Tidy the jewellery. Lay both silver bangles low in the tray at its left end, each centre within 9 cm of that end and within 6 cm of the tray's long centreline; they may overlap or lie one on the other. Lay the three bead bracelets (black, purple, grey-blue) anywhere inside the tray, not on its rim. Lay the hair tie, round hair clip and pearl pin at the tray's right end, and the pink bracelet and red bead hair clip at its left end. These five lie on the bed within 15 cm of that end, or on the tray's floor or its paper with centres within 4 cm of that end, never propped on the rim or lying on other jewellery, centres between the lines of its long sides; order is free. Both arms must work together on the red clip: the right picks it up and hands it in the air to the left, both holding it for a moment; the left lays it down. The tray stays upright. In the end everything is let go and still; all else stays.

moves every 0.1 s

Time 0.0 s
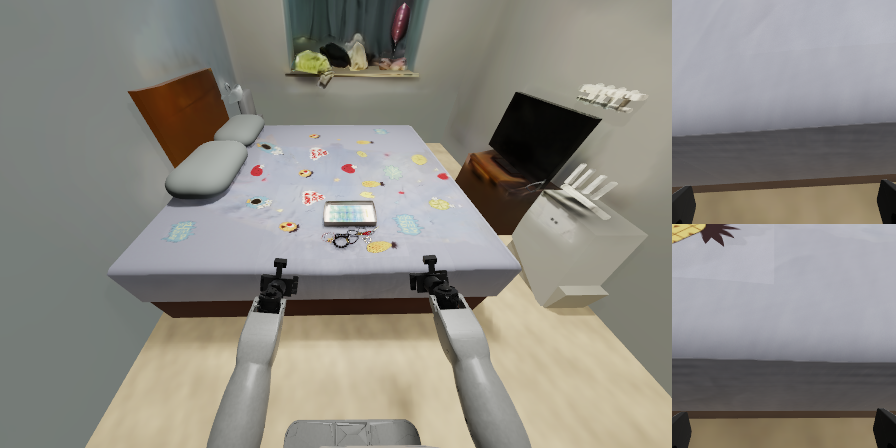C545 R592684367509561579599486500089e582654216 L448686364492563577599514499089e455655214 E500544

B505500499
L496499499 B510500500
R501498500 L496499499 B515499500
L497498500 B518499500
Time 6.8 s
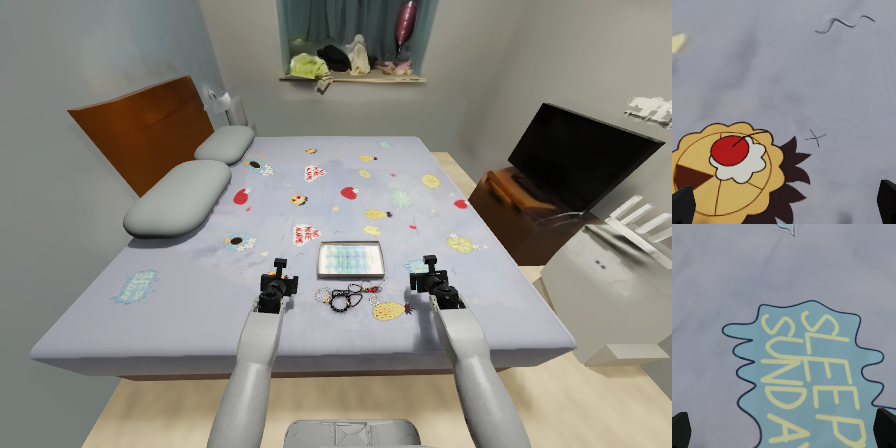C544 R587684365508561579599486500089e578655214 L443686361491563577599514499089e451655210 E500544

B520498500
B520498500
B520498500
B520498500
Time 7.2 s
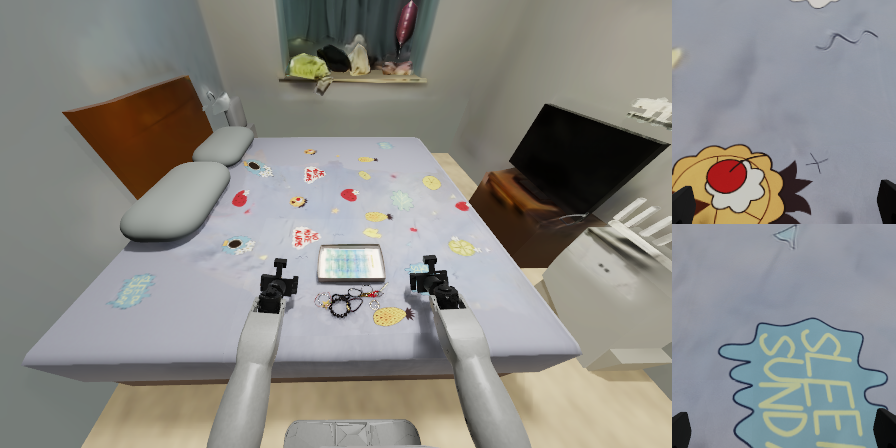C544 R594685361509561579599486499089e583656210 L450687359492563577599514498089e457656208 E500544

B519498500
B519498500
B519498500
B520498500
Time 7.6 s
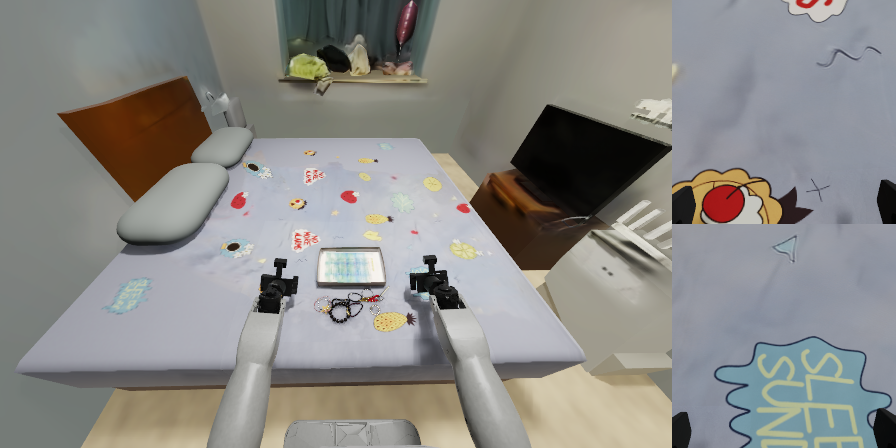C545 R590686366507561579599486502089e583657215 L447688360490563577599514501089e457657210 E500544

B520498500
B520498500
B520498500
B520498500
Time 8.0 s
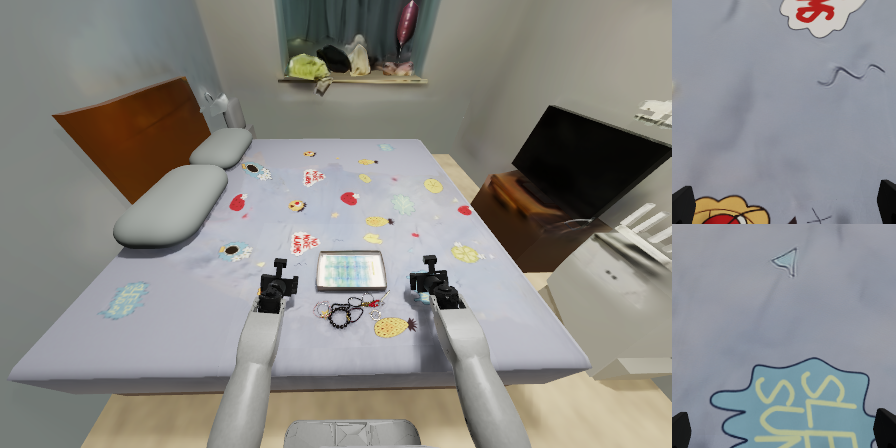C545 R590683363509561579599486499089e579653212 L446685360492563577599514498089e452653210 E500544

B519498500
B519498500
B519498500
B520498500
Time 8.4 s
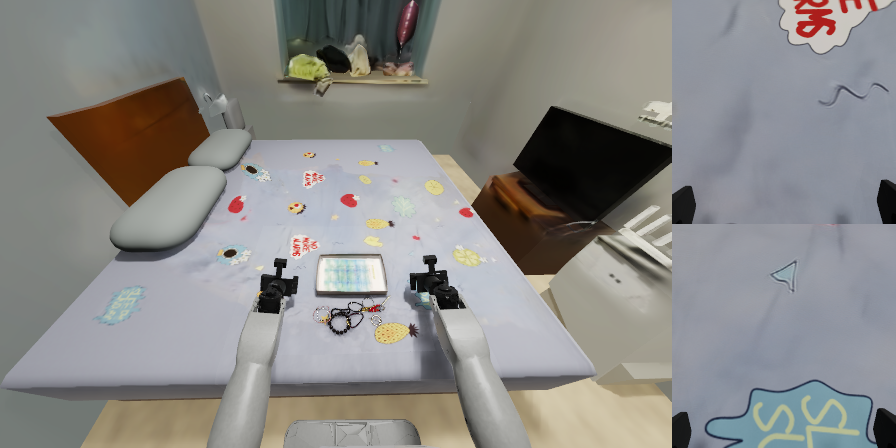C545 R592684366509561579599486500089e582655214 L448686362492563577599514499089e455655211 E500544

B520498500
B520498500
B520498500
B519498500
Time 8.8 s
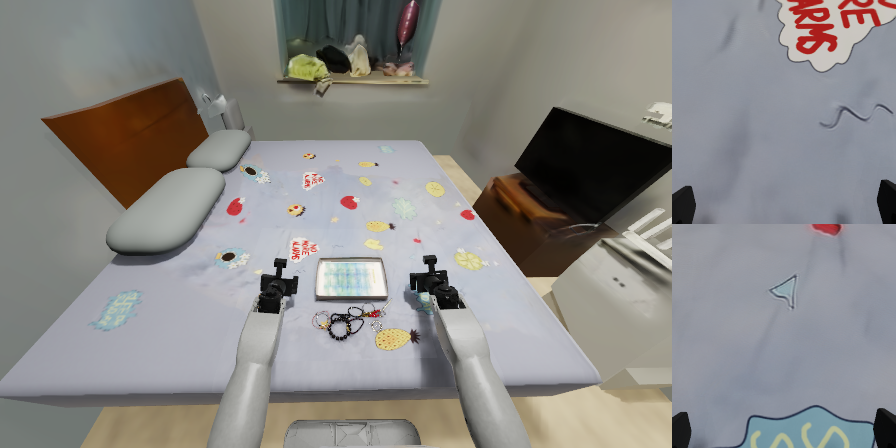C545 R589684365509561579599486500089e580654213 L445686361492563577599514499089e453654210 E500544

B514498500
B510499500
B505499500
hold
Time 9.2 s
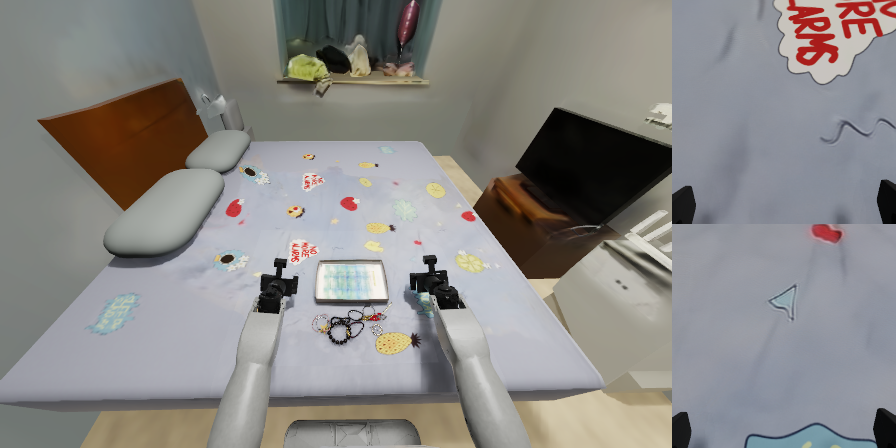C545 R590685365509561579599486500089e581655213 L447687361492563577599514499089e454656210 E500544

hold
hold
L506499492495499499460
L512499485489499498460
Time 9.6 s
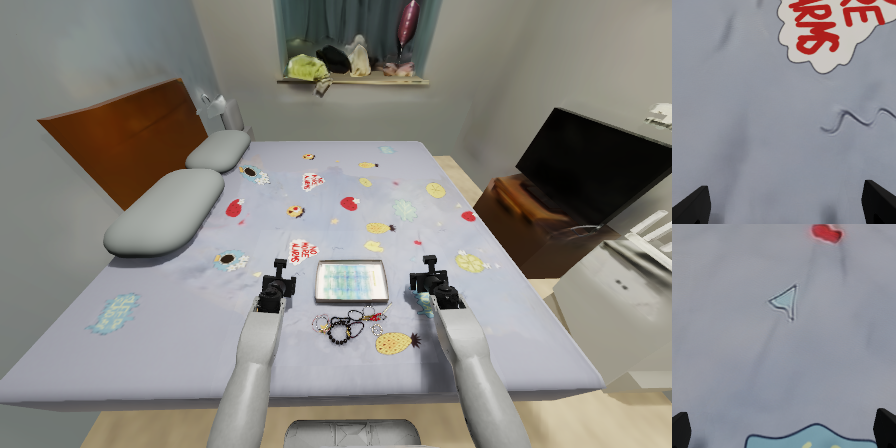C545 R590685365509561579599486500089e581655213 L447688359491567574599514499064e455655210 E500544

L518496480486499496460
L523498478489499495466
L515498486490499497481
L508496494494499499495e406476513
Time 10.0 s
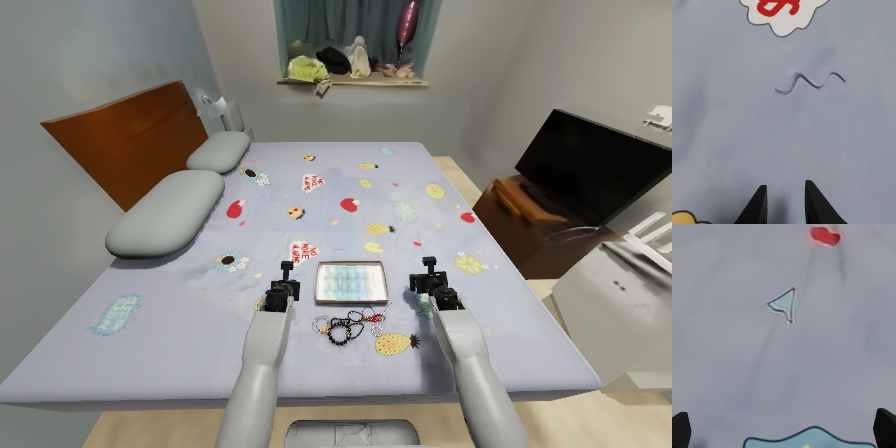C545 R589687364509561579599486500089e579655212 L455689352496576564600507498019e453655210 E500544

R500497500e500500500 L506496486488499499500e372472527
L503494478482497500500e364466540
R500505500 L512492469476497499500e371460550
R501505499 L522492459470498497500e385457554
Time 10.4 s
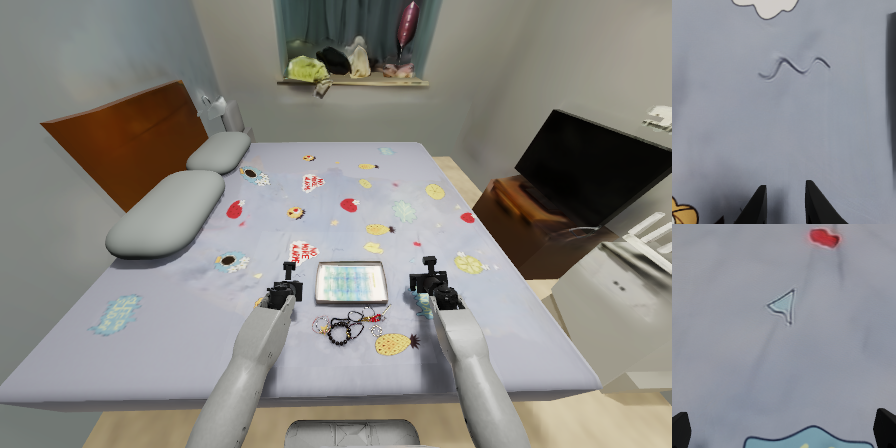C545 R589686364509561579599486500089e579655212 L457689351497580560600504500019e434651213 E500544

L523498449467500495500e402450546
L516503450469500498500e425448537
L510503454471498501500e447448529
R498495500 L508505455473501499500e458449523
